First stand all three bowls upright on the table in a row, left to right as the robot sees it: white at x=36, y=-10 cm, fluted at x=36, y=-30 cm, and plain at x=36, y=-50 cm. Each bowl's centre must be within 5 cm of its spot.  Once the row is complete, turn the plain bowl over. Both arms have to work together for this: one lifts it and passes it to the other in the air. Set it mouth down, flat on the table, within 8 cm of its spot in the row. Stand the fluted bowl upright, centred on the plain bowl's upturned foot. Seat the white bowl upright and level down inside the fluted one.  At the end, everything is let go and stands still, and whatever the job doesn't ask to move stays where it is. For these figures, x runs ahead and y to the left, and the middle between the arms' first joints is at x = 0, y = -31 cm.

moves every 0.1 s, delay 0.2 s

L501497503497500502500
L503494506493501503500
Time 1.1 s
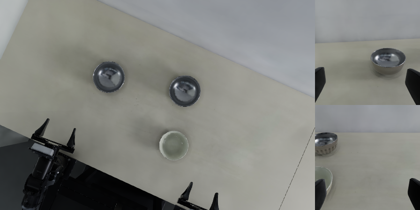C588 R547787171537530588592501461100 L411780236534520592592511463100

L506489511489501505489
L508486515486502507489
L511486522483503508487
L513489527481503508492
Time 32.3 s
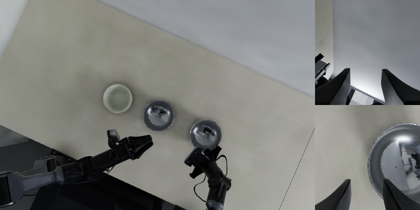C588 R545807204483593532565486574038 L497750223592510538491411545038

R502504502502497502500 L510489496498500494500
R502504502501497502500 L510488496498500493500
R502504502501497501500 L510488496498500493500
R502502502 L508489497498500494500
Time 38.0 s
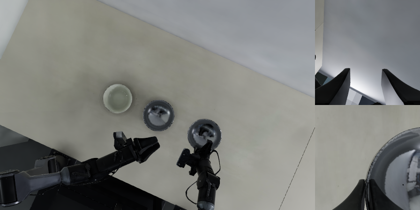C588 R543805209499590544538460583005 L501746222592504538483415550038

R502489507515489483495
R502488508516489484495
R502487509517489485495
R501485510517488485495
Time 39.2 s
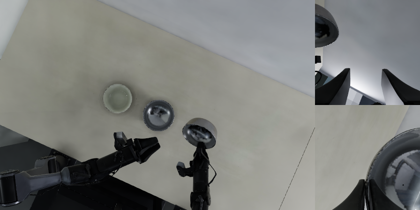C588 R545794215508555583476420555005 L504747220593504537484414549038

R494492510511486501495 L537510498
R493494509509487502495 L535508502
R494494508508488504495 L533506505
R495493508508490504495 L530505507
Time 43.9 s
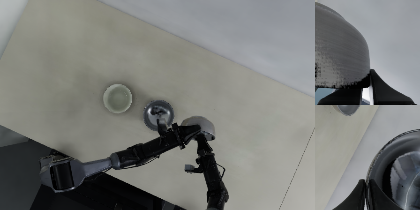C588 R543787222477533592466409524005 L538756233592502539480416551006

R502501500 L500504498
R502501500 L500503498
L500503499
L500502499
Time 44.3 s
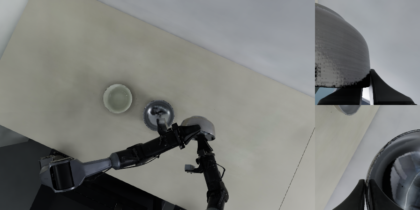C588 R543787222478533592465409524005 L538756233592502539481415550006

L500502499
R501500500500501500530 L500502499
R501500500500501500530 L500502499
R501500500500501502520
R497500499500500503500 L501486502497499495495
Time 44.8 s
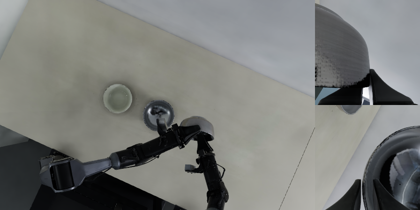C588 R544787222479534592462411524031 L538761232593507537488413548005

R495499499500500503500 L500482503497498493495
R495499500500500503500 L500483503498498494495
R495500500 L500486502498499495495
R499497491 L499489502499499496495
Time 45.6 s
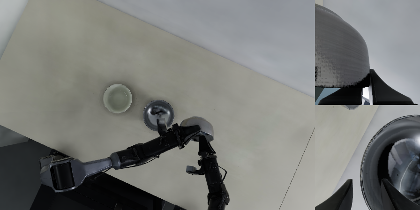C588 R546786218481533592466410526034 L538758233592504538483415550005

R509493474499510502500
R511497480498515503500 L501504497505501501495
R515501484497519504500 L502508494508501503495
R518502487496523505500 L504515490513502504495
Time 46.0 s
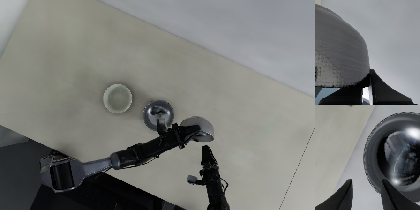C588 R548782210489533594471409528034 L538757233592503539482415549005

R519501488497523507500 L506524484517504507495
R519500488497523509500 L508531481520504509495
R519500489497522510500 L509535479522505510495
R519500489497522512500 L509534479524505510495
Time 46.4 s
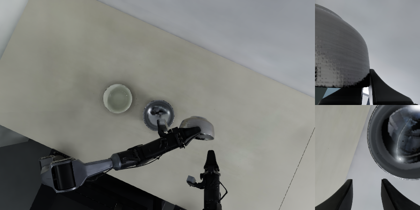C588 R554782206511535593485408537034 L539759230593500537485408536005

R519500489497521513500 L508533479524505510495
R518499490497520514500 L508533479524504510495
R518497492498520514500 L508533478524504509495
R517496494499519514500 L507533478524505509495
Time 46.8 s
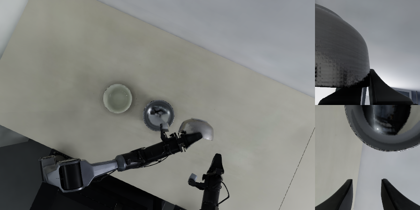C588 R560782202527541587508409541034 L541767224594498533494401512005

R517496494499519515500 L507534478524505510495
R516495494499518515500 L507533478524505510495
R515494494499517515500 L507533478524505510495
R514495495499516516500 L507534478524505509495
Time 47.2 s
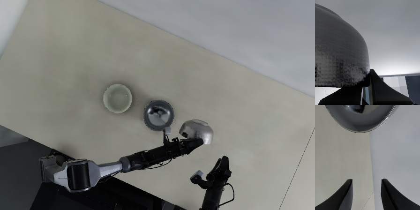C588 R565781200538548579532413537034 L544774218596498528502401486005

R513495495499516516500 L506534479525505509495
R513496496499516517505 L506534479525505509495
R513498496499516518505 L506533479525505509495
R512500496498515518500 L506533480524505509495
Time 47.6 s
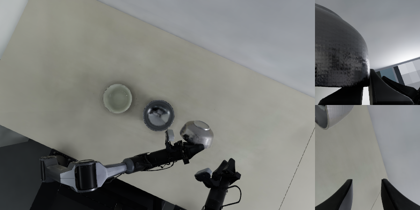C588 R570779199544554572554420528036 L546782213597498523508408461005

R513501495498515518500 L507532480524505509495
R513501495498514518500 L506531481524505508495
R513501496498514518500 L506532482524505508495
R512501496499514518500 L505533483525505508495
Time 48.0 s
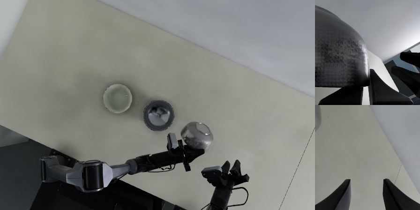C588 R574778198544563564574434515038 L547791207598501519513422439005

R512501496499514518500 L505533483525505508495
R511501495500514519500 L504533484524505508495
R511501496500514520500 L504534485523505508495
R510501496501513520500 L503533488520505507495
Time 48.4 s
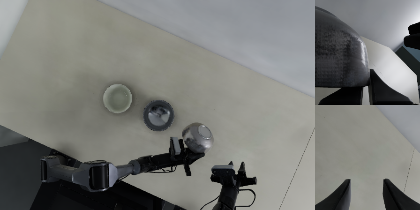C588 R578777197540571558587450501038 L549800203599504515515441421005

R509501497501511518500 L502531490516504506495
R506501497501508514500 L501524491512503505495
R506501498501507513500 L501521492508503503495
R506501498501507513500 L501518493506502502495
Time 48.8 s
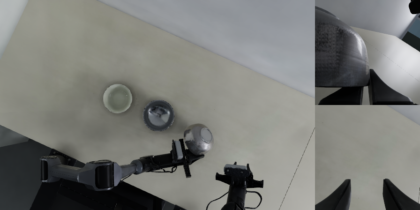C588 R581777196533577555594469487038 L550808201599507513515457411005

R506500498501507512500 L500518494504502502495
R504501498500505509500 L499515494503502502495
R504501498500505510500 L499514495502502502495
R505501498501506513500 L499514495502502502495
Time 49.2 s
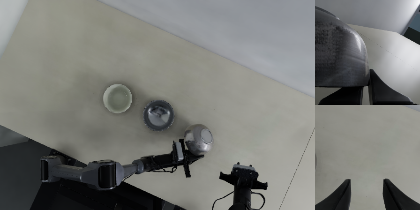C588 R583777195529579554596480479038 L550811200599507512514461409005

R505501498501505511500 L499512495502502502495
R504500498501505511500 L499511495502501502515
R504500498501505510500 L499510496502501502515
R502501499501503508500 L499510496501501502511
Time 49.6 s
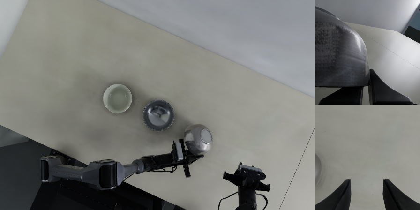C588 R585777195523581554595492471038 L550812200599507512514462409008

R500501499500501504500 L498514496500501503500
L498515496500501503500
L498514497500501503500
L498511498
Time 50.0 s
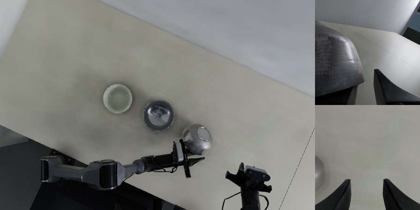C588 R586776194520581554594498467038 L550812200599506512513463408019

L499506499
L499504499
L499503499
L499503500
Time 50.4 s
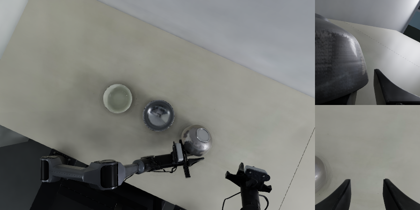C588 R586777194520582554595499468038 L550814199599507511513463408019

L499503500
L499502500
L499502500
hold
hold
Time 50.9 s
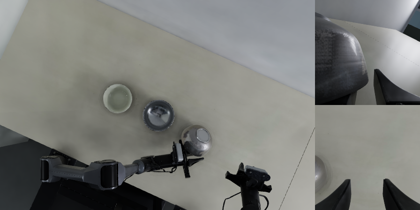C588 R586777194519582554595499468038 L550814199599508511513463408019

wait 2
L498503500502501503500
L496505500503501505500
L494508500506502508500
L493506500509502509500
L492504500511503510505
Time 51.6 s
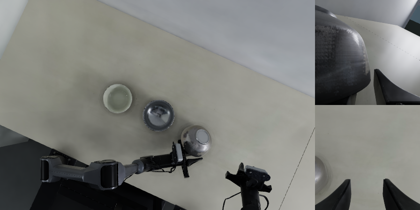C588 R586777194519582554595499468038 L548818198599514510514466407019

L492504500512503510505
L491504500512503511505
L491505501512503511500
L490505501512503511500
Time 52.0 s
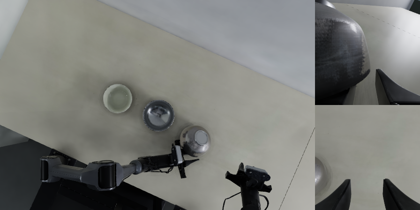C588 R586777194519582554595499468038 L545822197596526508514479403025

L490505501512503511500
L488501501511502510500
L485498501509501508500
R490503505499501502500 L481490501505500505500
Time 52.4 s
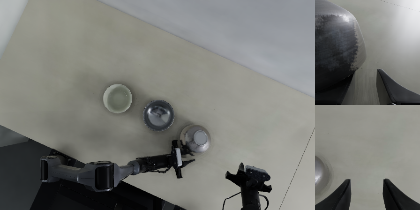C588 R586777194519582554595499468038 L540827197592538508511494401026

R480505510498502503500 L477485499502500504500
R469509515497503505500 L474479500499500504500
R463511517496504505500 L473475502497500504500
R467509515497505504500 L476476503496500503500
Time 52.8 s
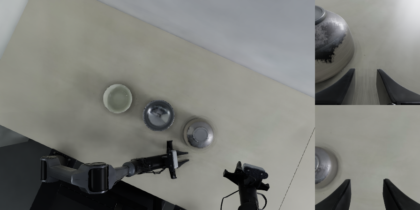C588 R581778197517584551594501467038 L533824197589544508510500400026

R467509515498506503500 L475477506495499505500
R466509516498506503500 L472478511494498507500
R463510517498506504500 L470477514493497508500
R475506512499504503500 L479484511495498506500
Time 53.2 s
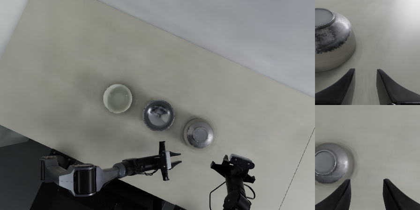C588 R569782202514588546593504463038 L524817197586550506510495401026

R474509513499504503500 L477486514496497506505
R470512515498504504500 L472486517496495508505
R463514518497505505500 L466484522495494510500
R474510513498504503500 L476488516496495507500
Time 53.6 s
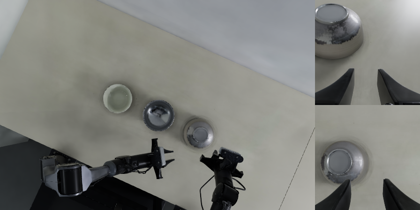C588 R561784206513590543591506459038 L517812200582557505512492401029

R474509514498504503500 L475490517498494507500
R470509517498504504500 L471489520499493508500
R464511520498504505500 L465487524498492509500
R474508514499503503500 L474490519498493506500
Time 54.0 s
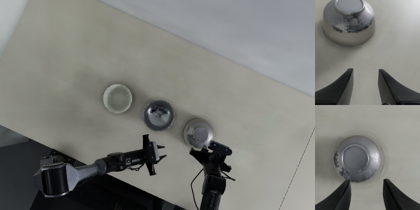C588 R551789210511592538589508455038 L508809206576564508518490402030

R473509513498503503500 L474490518500493506506
R469511515497504504500 L470489520501492507506
R463513517496504505500 L464487523501490509500
R473510511497503504500 L474491517500491507500
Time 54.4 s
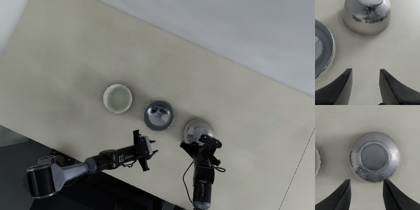C588 R541792217508594535587511451038 L497805213569571513527492404035

R473511510497503504500 L473491517501490506500
R470513512497504504500 L470490520503489506500
R464516515496504505500 L464487525504487508500
R473511510497503503500 L474490519503491506500
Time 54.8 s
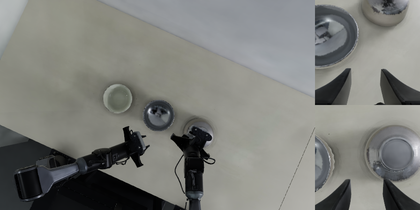C588 R531797221504595531584513448038 L488802218561576521537496407035

R475513510497503503500 L473491519504490506500
R473516512496503504500 L469490520505489506500
R472518513496503504500 L467489523505487507500
R473519511496503504500 L466492525506486509500
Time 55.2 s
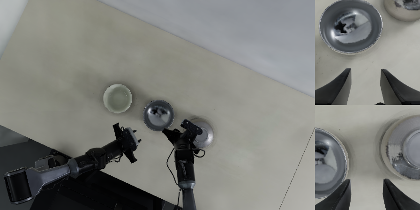C588 R523802226502596527582514444038 L479799224553579530546503411035

R477517508497503504500 L469494525506486509500
R480514506498503504500 L473495523506487508500
R486508504499502503500 L480498522505488508500
R491502503500502503500 L486500520504490507500
